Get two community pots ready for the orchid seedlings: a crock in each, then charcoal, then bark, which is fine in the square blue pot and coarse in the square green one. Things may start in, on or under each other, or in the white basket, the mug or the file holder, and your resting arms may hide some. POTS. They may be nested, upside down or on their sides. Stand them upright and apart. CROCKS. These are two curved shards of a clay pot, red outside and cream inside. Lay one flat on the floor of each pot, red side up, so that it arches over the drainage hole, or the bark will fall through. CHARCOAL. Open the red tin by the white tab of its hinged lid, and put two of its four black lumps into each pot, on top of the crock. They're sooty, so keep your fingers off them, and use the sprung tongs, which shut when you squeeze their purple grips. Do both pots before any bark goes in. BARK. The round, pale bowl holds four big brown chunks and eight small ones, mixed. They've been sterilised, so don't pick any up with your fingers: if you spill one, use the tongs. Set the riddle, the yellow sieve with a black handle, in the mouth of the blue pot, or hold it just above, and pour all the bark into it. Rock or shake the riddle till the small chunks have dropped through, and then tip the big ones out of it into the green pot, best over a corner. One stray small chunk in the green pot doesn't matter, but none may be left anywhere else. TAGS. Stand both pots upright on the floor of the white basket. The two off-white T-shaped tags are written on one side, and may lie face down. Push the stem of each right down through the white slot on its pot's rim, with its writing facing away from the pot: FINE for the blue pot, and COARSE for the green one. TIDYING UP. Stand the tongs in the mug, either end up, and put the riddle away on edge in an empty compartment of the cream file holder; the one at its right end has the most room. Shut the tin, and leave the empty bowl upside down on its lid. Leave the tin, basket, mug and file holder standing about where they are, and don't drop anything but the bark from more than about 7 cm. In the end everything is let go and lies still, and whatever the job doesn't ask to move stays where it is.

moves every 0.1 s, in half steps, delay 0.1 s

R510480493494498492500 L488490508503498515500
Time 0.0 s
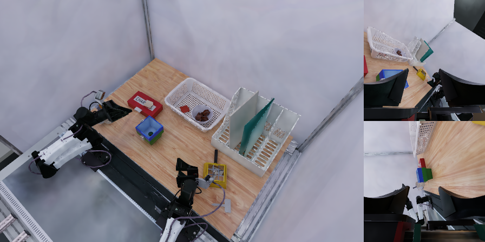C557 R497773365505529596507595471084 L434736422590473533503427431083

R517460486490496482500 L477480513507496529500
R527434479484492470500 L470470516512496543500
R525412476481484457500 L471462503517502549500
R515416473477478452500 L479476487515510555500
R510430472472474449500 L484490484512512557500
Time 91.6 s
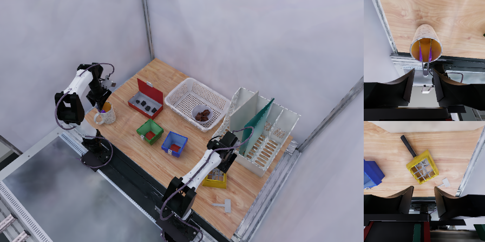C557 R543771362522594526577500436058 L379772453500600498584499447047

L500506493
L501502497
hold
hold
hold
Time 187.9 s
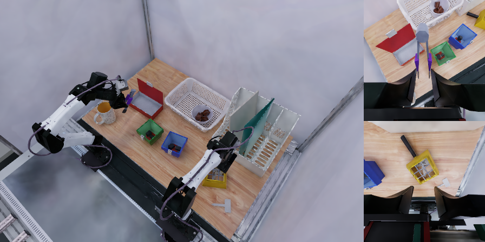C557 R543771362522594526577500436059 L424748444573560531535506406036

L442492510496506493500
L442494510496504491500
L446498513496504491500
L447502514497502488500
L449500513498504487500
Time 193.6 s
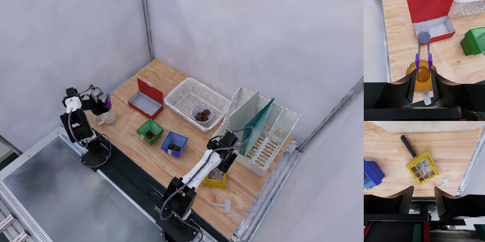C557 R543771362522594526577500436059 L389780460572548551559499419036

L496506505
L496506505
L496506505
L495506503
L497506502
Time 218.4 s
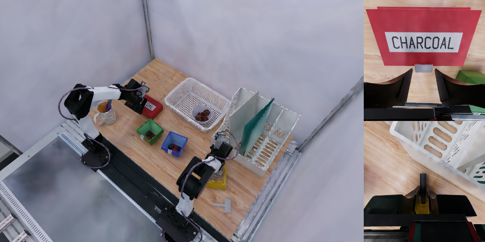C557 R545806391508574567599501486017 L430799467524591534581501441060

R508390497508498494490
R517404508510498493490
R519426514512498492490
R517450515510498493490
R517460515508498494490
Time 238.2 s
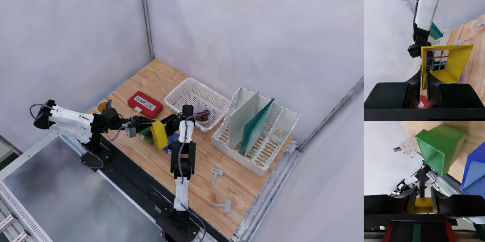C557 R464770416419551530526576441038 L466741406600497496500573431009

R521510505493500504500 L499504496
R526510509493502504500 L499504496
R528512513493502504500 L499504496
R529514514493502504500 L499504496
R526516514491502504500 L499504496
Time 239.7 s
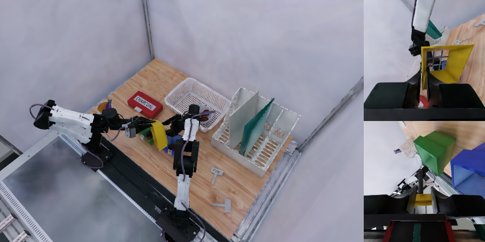C557 R470772417419551528525575439038 L466742405600498495498573431009

R498494501
hold
hold
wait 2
R518496488
R538490477
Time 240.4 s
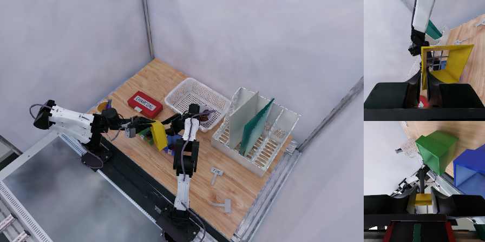C557 R470771417418550528524575439038 L466742405600498495498573431009

R560484464
R576476456
R558476461505498497500
R545476445511496488500
R535478428516496477500
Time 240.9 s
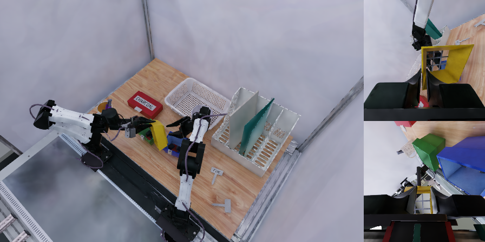C557 R482770413419550530522573436038 L466742405600498495498573431009

R524478433516496477500
R527480422520500465500
R530492419523504455500
R529508408523506448500
R531508414528508442500
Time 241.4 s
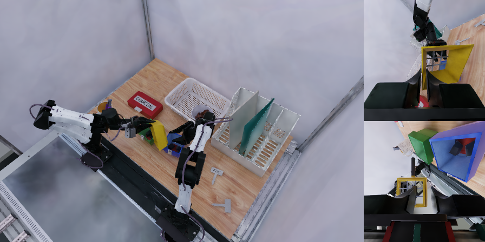C557 R486765399425557535530575441038 L466742405600498495498573431009

R534508426532508440500
R534514433532508440500
R533518439529510439500
R534522443526510439500
R532520447528512438505 L508498509488490503492
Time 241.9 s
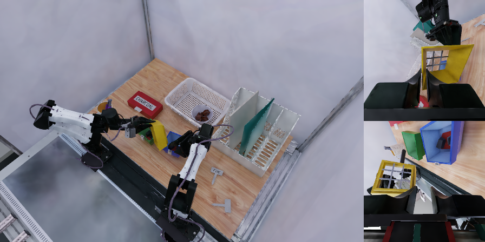C557 R488763383445569548548573451038 L466742405600498495498573431009

R531518453528512438505 L518496519475480510492
R528518456526512439505 L524492528466472514492
R526516460526512439500 L529480531459468514492
R526518468526512439500 L525474529455466511492
R527518469524516440500 L524476528453466513492
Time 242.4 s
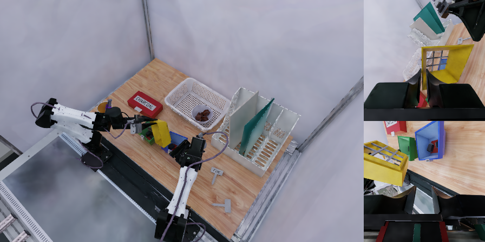C557 R490762371470572562566563459043 L469743410600505507502563423009

R528514476526518442500 L522488526452464515492
R531512481526520442500 L522498526452464515492
R531510489528524442505 L520504525454464517492
R532506493528526442505 L517508525454464517492
R533504499529530444505 L516508523452464515492
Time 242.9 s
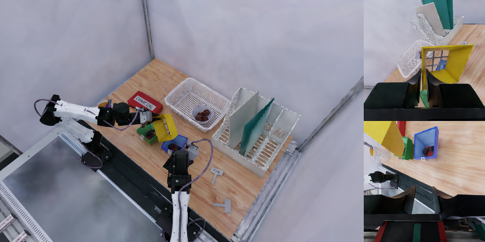C557 R487763362490567573583546469046 L474741415595518524514543411009

R537496504532534444500 L515510526452462515492
R538492510536538446500 L512516525452462515492
R538488513539540447500 L512520528454460517492
R538486517540542449500 L509524528454460517492
R535482520542542447500 L508526526455460516492
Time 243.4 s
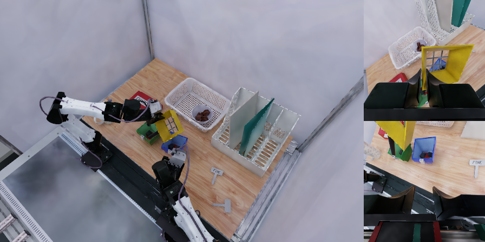C557 R483764359508556582593526474049 L477744419587535535529521407009

R530486526542542445500 L507530524455460516492
R525488529541540443500 L506534523455460516492
R510482547540536451500 L506534520458460516492
R497474563537530463500 L504534517460462515492
R489466563535524476500 L501526512467468512492
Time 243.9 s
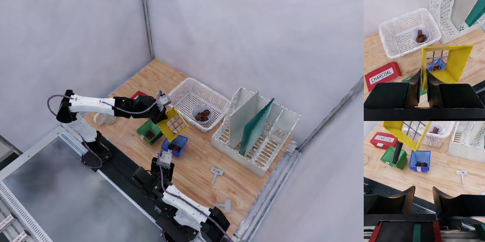C557 R480765363530540587594503466049 L480750423574553540547502412009

R477458566530518487500 L499530513466468514492
R472452570527516494500 L501534512463468513492
R482450556524514496500 L504542509459464514492
R496454537524512496500 L503550505455464516492
R511462517521510495500 L501554497454464517492
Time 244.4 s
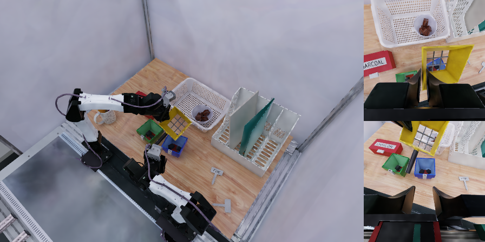C557 R473765374536533587593498462049 L482757426562567541563490423009

R517464510518512495500 L500554493452466518492
R519468506518512495500 L495554489452464518492
R522470504515512494500 L494554485452464518492
R519472504515512494500 L488552475453464520492
R518478502511510495500 L483546468455466519492
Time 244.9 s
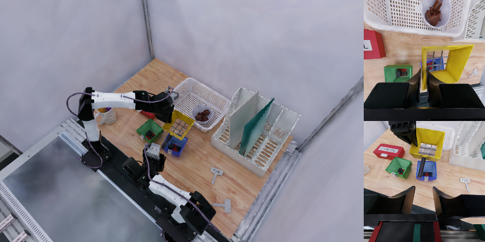C557 R472762375537530588592500462049 L483768426547582533579479442009

R516486502508508494500 L483532471464474515492
R510494500505506497500 L481512469476482511492
R507498500 L483496471484488508492
R503502498 L484490472490492507492
R502504499 L484488472492494506492
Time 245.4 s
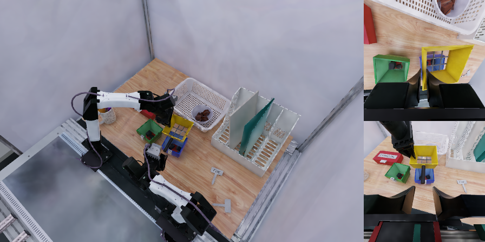C557 R474760375541524588591500458049 L481773423538589525586476456009

R499506498 L484488470493496504492
R499506498 L485484467493498504492
R499506498 L482482466495498503492
R499506498 L483480471
R499506498 L484480477
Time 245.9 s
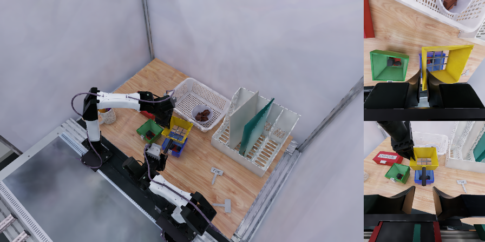C557 R474759375541524588590501457049 L480773420536590524588476458009

R499506498 L484480484
R499506498 L484480487
R499506498 L484480487
R499504498 L485480488
R499504498 L488480489
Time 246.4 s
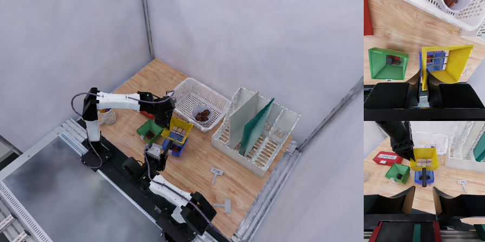C557 R474760375542524588590501457049 L479773419535591523588476459009

L493484493
L498488497
L502494499
hold
hold
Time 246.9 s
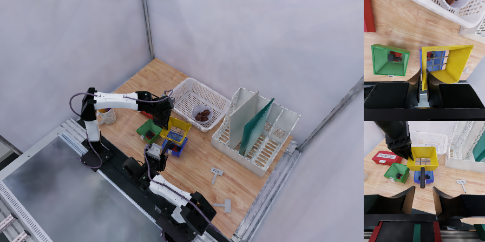C557 R475760375542524588590500457049 L478771418535591523588476459009

hold
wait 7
R504506509
R507510522
R510516529
R510514537
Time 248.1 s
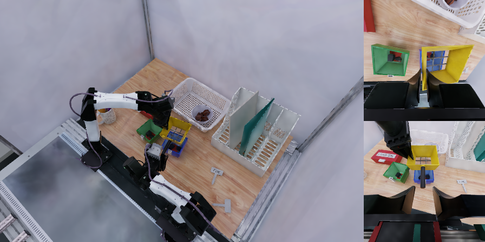C557 R475761376542525587590499457049 L478770418535591523588476459009

R507512539
R504510541504494502500
R504510541506494501500
R503508539507494503500
R498500533507496503500
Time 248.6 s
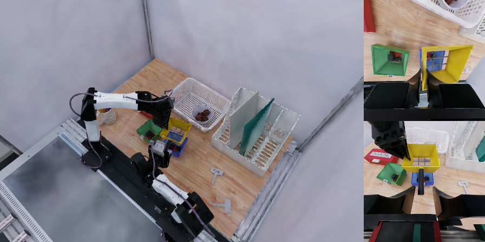C557 R479766382543526587590498456049 L478770418535591523588476459009

R497498528507496503500
R498496526507496503500
R502500525504498502500
R503500522
R503500522
